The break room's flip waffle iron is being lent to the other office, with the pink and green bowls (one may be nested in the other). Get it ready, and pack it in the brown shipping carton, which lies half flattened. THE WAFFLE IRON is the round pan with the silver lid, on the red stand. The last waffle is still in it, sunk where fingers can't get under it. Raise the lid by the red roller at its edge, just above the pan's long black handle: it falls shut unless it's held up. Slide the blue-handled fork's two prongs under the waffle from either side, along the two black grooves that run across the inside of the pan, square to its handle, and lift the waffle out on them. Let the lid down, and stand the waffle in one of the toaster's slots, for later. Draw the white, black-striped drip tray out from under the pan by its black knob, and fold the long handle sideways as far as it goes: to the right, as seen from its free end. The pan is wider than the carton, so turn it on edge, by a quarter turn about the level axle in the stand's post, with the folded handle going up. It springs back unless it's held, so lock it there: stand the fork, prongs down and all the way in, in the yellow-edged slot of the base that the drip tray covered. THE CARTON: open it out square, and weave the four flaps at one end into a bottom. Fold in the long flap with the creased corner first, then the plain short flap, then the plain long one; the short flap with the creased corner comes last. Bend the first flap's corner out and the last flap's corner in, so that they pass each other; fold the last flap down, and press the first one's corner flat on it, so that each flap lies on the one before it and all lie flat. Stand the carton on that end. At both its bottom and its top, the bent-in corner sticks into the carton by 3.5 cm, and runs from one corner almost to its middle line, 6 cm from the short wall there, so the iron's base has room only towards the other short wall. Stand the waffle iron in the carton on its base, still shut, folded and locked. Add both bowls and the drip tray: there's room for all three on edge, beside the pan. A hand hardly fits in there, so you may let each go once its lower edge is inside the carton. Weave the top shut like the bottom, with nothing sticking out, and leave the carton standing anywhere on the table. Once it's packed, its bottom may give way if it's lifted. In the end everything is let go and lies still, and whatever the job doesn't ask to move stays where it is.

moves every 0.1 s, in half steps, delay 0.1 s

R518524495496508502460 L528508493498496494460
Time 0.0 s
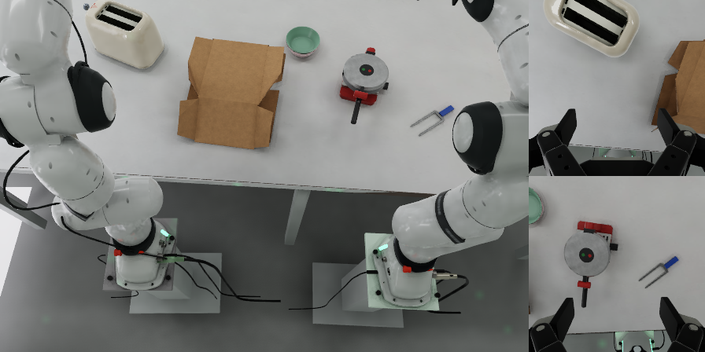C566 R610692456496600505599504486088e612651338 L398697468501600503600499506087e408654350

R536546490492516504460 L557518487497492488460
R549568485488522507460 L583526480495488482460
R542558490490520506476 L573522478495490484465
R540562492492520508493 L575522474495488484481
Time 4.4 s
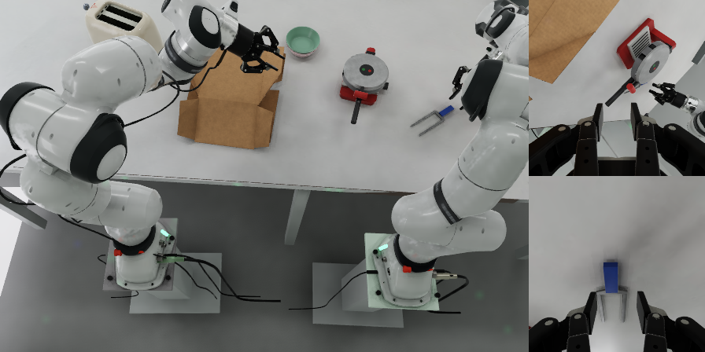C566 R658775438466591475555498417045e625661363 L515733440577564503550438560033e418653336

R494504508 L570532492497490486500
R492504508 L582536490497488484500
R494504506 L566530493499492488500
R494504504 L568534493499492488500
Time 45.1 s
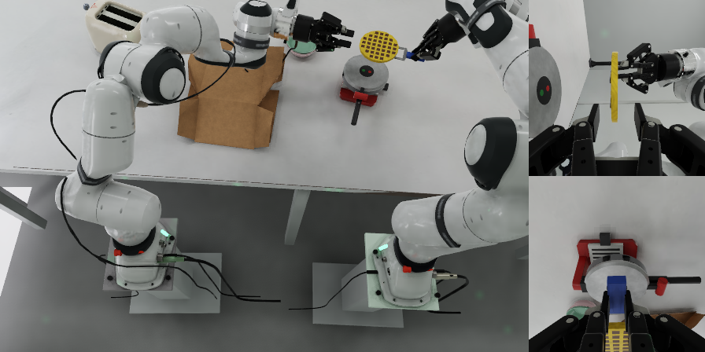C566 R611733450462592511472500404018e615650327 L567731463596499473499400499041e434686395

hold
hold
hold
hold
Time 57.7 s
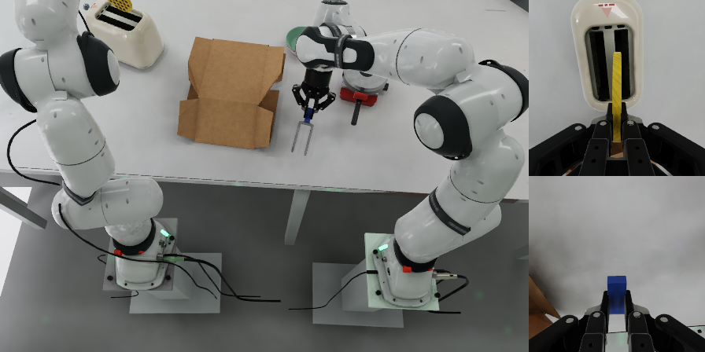C566 R537772421489592462597501475018e597657354 L388720497506600504547493588009e402665377

R496520502504498496490 L449504485489488513490
R496516502504498496490 L455502482491488512490
R496510502506498496490 L459502482491488510490
R496506502506498496490 L463500480491490510490
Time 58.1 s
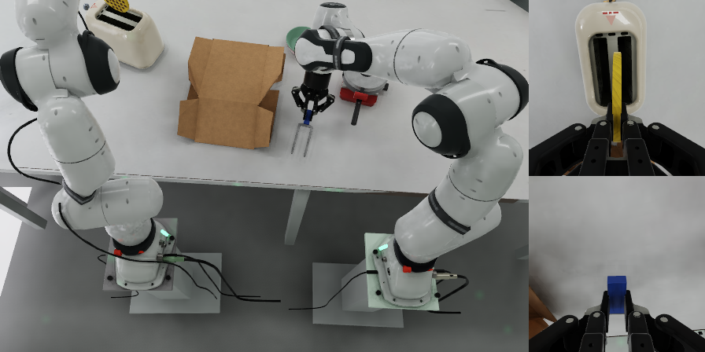C566 R537775421489592462597501475018e597658355 L386720498504600503546495588009e402666378

R496504502506496496490 L465498480493490510490
R498502502506496496490 L465498480493490510490
R498502502506498496490 L465498480493490510490
R498502502506498496490 L465500480493490510490
R498502502506498496490 L465500480493490510490
R498502502506498496490 L465500480493490510490
R500502500504498496490 L465500480493490510490
R500502500504498496490 L465500480493490510490
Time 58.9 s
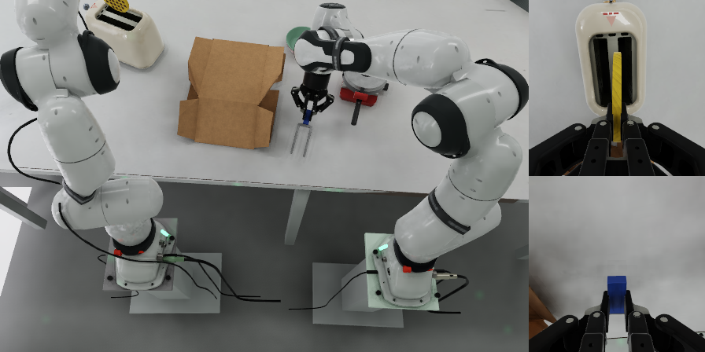C566 R537775421490592462597501476018e596658355 L385720498504600503546495589009e402666378

L471498481492492508490
L481498487494494504490
L492498492
L496498496
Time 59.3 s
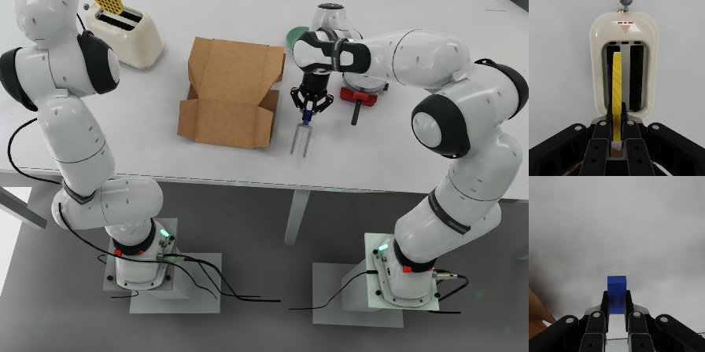C566 R536775421490592463597501477018e596658355 L382720496500600500543499590009e402666378

hold
hold
hold
hold
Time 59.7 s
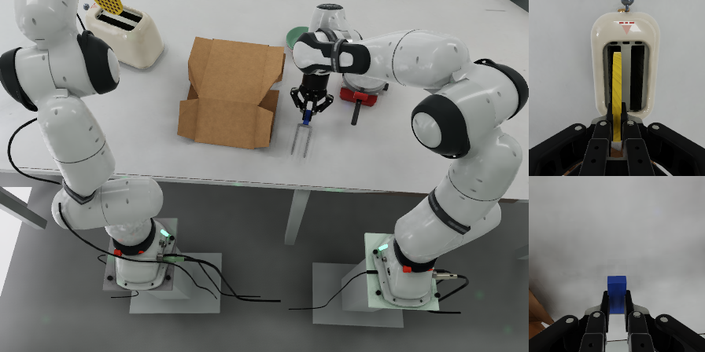C566 R537775421491593463597500477018e596658355 L382720495500600500542500591009e402666378

hold
hold
hold
hold
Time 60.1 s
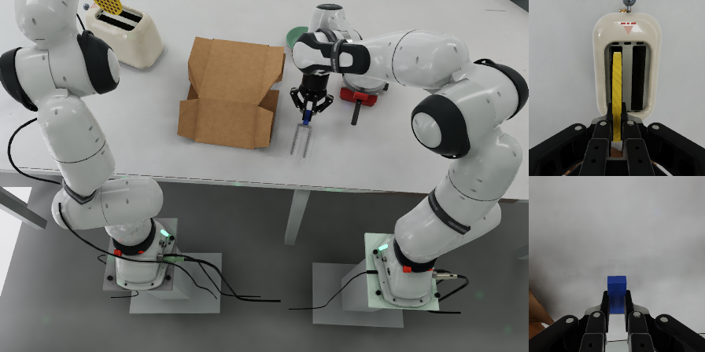C566 R537776421491593464597500476018e596658355 L381720495500600500542500591009e401666378

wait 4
R502508498 L502506498
R504518496 L504510496
R506524496498500498490 L506516496
R506528496 L508520494498500502490
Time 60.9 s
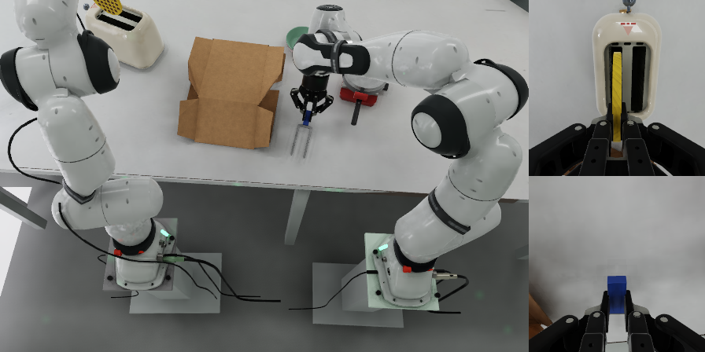C566 R537777421492593464597499476018e596658355 L381720495500600499542500591009e401666379

R504528498 L510522492
R500528502 L512524491
R498528504 L512526493
R496526504 L512526495
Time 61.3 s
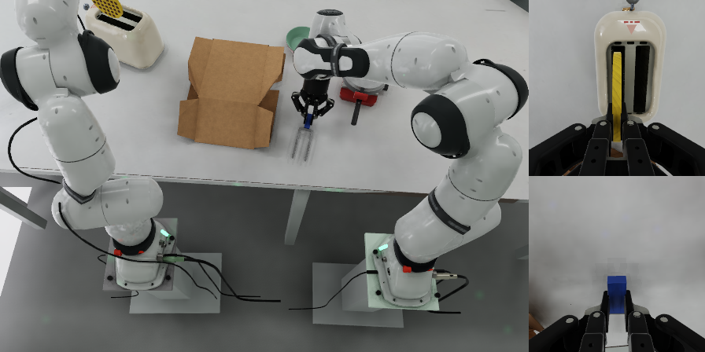C566 R538779420492593464597499476018e596658355 L381723494500600498542502591009e401666379

R496526506 L510526497
R496526506 L508526498
R494526506 L508526498
R494528504 L508526498
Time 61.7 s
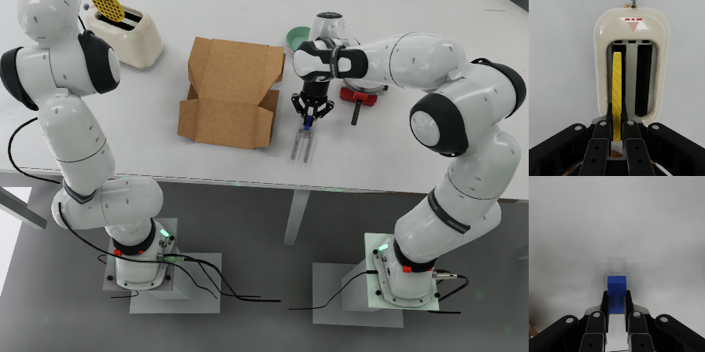C566 R538781420492593464597499475018e596659356 L382726494500600497542503591009e402666379

R494522504 L508530498
R496518504 L508534496
R496514504 L508538496
R496510504 L508542494
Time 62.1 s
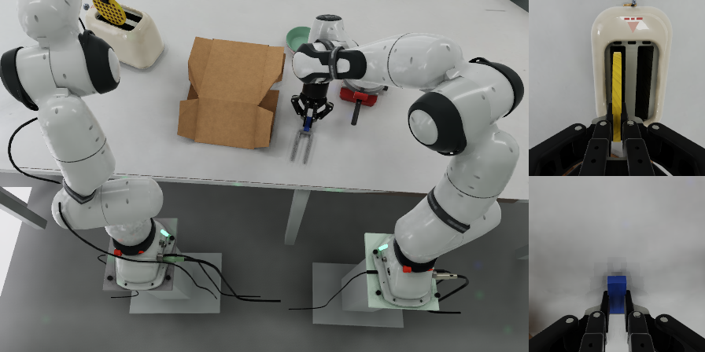C566 R538783420492593463597498475018e595659357 L382730495500600497542503591009e402666379

R496510504 L510544494
R496510504 L510546494
R496510504 L510534494
R496510504 L508530492
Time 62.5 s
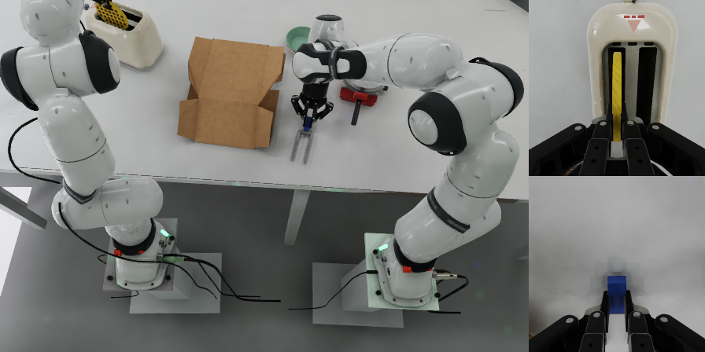C566 R538783420492593463597498475018e595659357 L382736495500600497542503591009e402666379

R496510506 L508526494
R496508506 L508524494
R496504506 L508518494
R496500506 L508518494
